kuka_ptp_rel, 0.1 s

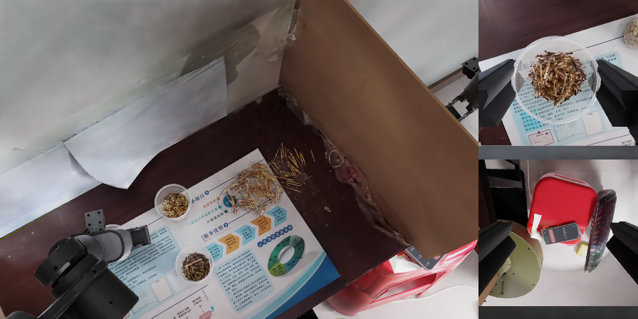R joints -50 60 86 -105 43 140 17, 398 -419 129, 0 1 -100, 0 -100 -1, 78. L joints -19 76 41 -91 -97 46 -56, 529 213 71, 25 -7 -97, -29 -96 -1, 60. Camera 266 117 972, 29 -18 -94, -51 -86 0

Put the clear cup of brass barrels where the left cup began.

L: PTP_REL {A1 0.34, A2 -1.06, A3 -0.04, A4 1.16, A5 -0.67, A6 0.18, A7 2.31}
L: GRIP(59.9)
